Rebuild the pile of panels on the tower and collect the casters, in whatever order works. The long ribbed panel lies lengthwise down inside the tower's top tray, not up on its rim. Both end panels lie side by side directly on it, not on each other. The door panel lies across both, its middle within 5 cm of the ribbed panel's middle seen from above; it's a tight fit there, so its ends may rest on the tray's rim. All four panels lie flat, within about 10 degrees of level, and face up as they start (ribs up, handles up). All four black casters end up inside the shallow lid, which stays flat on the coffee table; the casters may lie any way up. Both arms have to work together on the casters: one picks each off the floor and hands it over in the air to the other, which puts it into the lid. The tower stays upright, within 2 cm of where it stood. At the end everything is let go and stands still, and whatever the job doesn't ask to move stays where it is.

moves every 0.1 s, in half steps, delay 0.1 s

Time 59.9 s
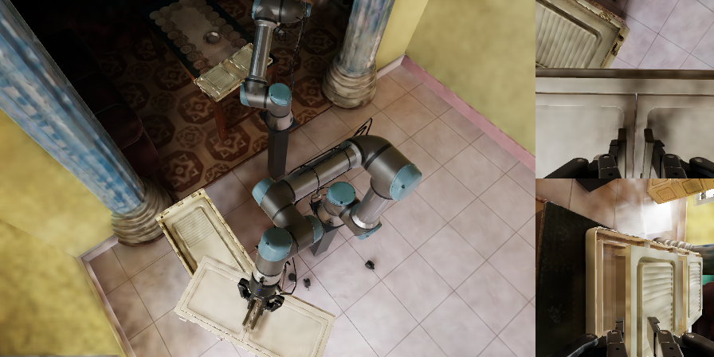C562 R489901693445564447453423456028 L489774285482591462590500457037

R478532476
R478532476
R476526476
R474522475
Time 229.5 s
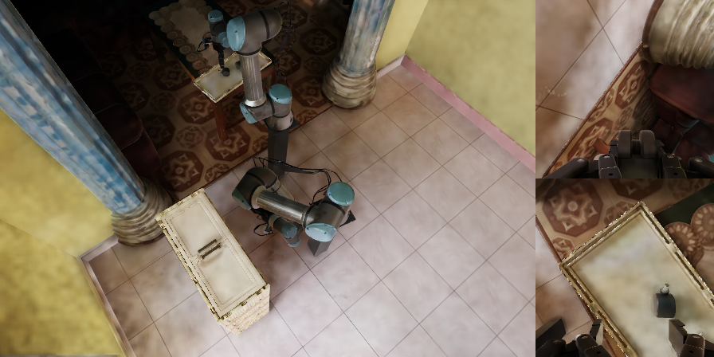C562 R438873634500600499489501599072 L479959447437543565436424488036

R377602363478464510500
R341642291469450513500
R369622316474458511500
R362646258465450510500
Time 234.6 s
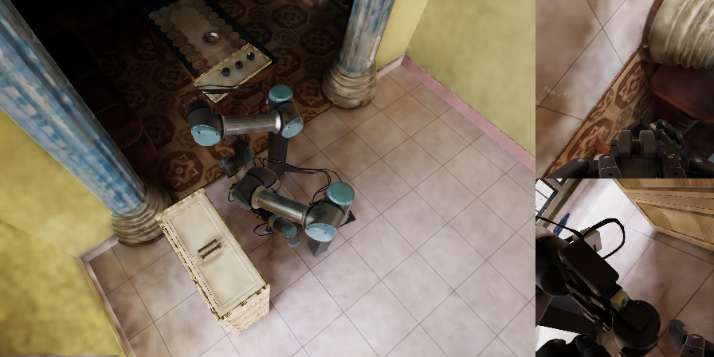C562 R482959444549562438423564503067 L479959447437543565436424488036

hold
R500500500500500500460
R500500500500500500460
R500500500500500500460
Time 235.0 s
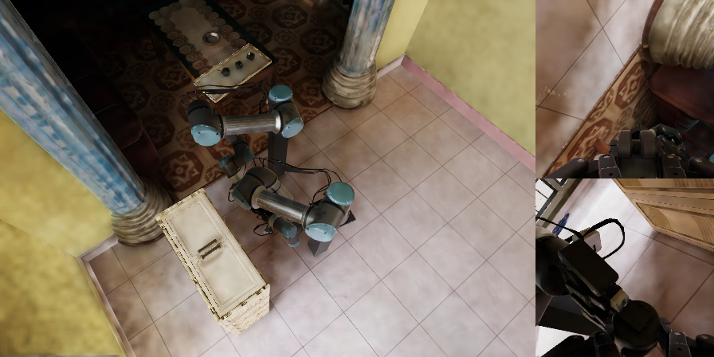C562 R482959444549561438423564503048 L479959447437543565436424488036

R500500500500500500460 L500500500500500500536
L500500500500500500536
L500500500500500500536
L500500500500500500536
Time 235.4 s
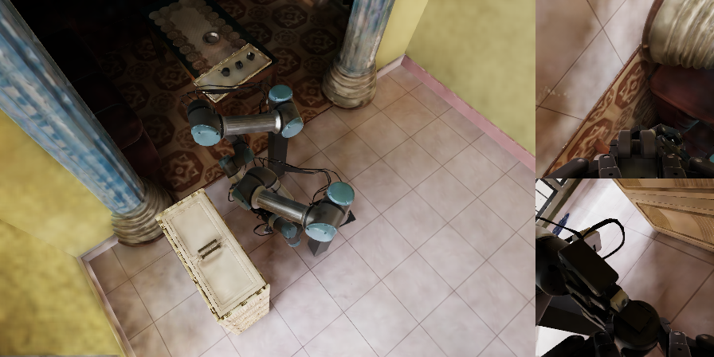C562 R482959444549561438423564503048 L479959447437543565436424488041

L505496497500500500531
L509494492500500500515
L512492489
L512492487
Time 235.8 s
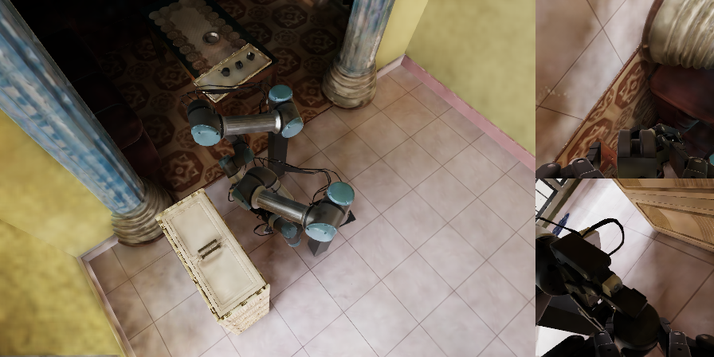C562 R482959444549561438423564503048 L479959447437543565436424488072

L512494487
L512494487
L510494488
L509494490
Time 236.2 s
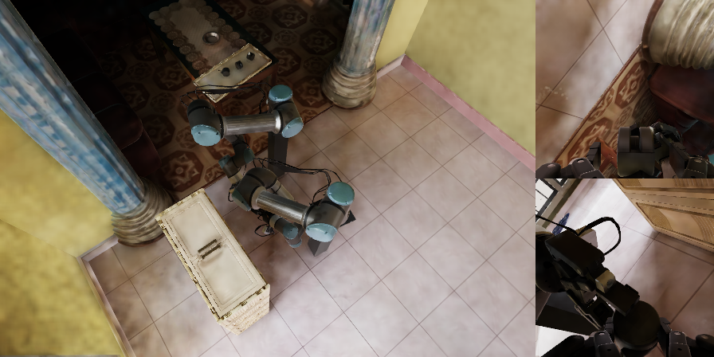C562 R482959444549561438423564503048 L481958446437543565436424488072

L509496490
L509496490
L509496490
L509496492
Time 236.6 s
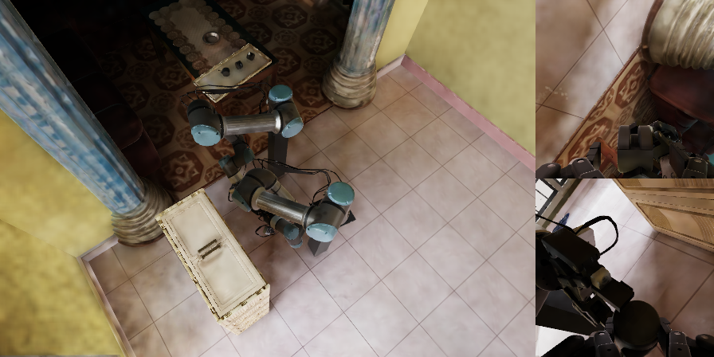C562 R482959444549561438423564503048 L482957445437543565436424488072

L507496492
L507496492
L506496494
L506498494
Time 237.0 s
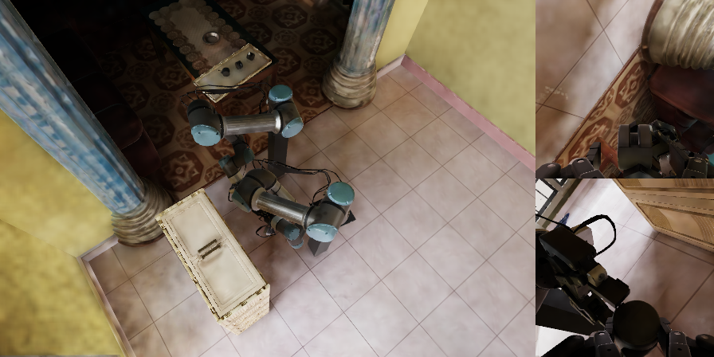C562 R482959444549561438423564503048 L482957444437543565436424488072

L506498494
L506498494
L507498492
L509496492
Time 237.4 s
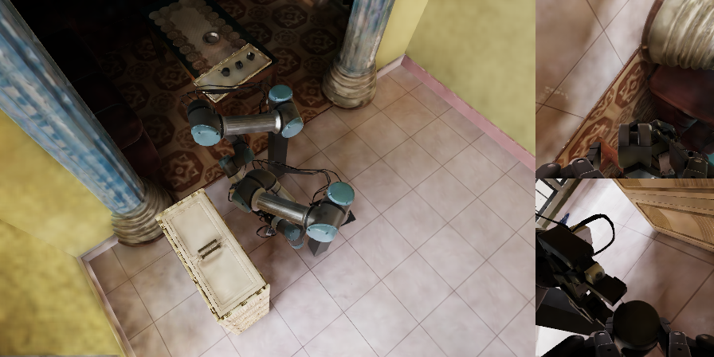C562 R482959444549561438423564503048 L483956443437543565436424488072

L509496492
L506498494
L504498495
L503500497
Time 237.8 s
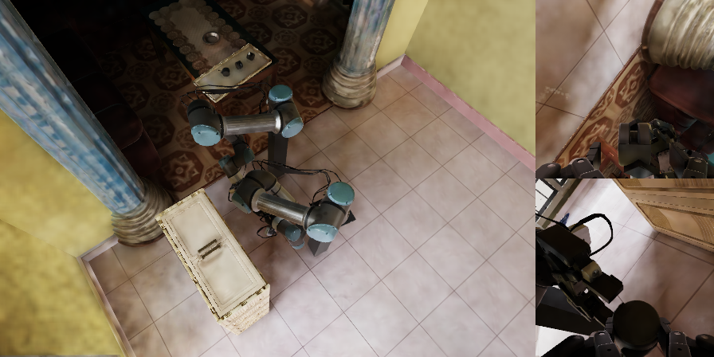C562 R482959444549561438423564503048 L483956443437543565436424488072

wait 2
R500484519
R501468538
R501448563
R500432582
R488416593
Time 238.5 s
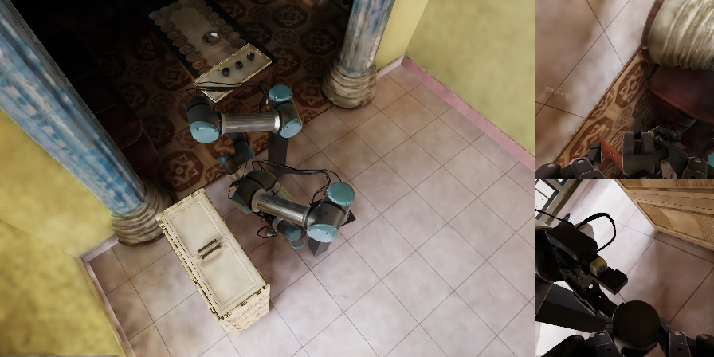C562 R482954451549561438423564503048 L484956442437543565436424488072

R475404595501504503490
R448394586501510503490
R423386579503514505490
R406378571505518506490
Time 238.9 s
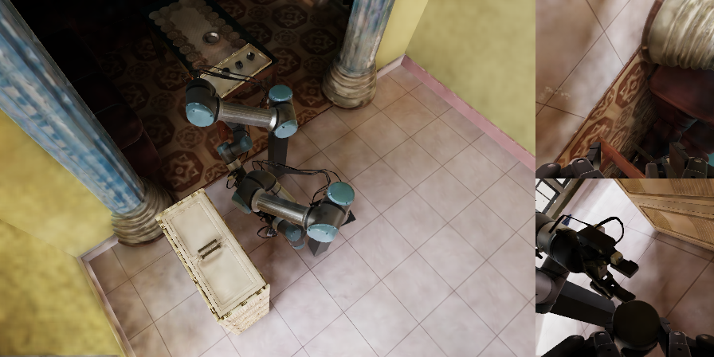C562 R476942461547562437423563505048 L484956442437543565436424488072

R397374568505522506490
R398368571506524506490
R403364575506524506490
R412360579506526506490
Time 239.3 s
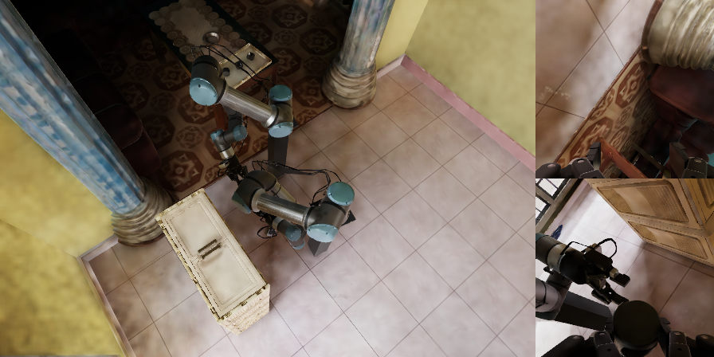C562 R464927470539565435422561514048 L484956442437543565436424488072

R421358584506526506490
R436354589506528506490
R448352593508530507490
R466350596509532505490
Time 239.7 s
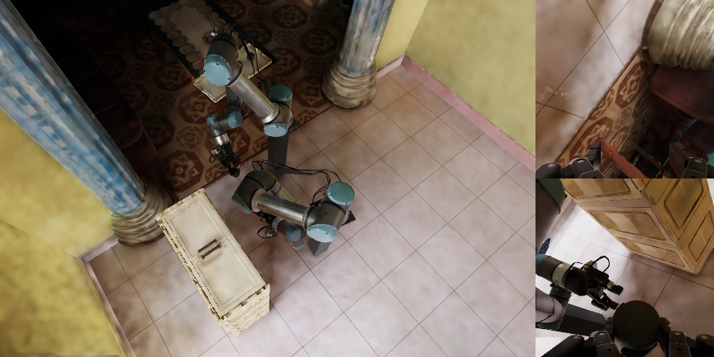C562 R455909480530567432423559525048 L484956442437543565436424488072

R480350598511534505490
R493366590509532505490
R502380580509530505490
R507416557507522504490
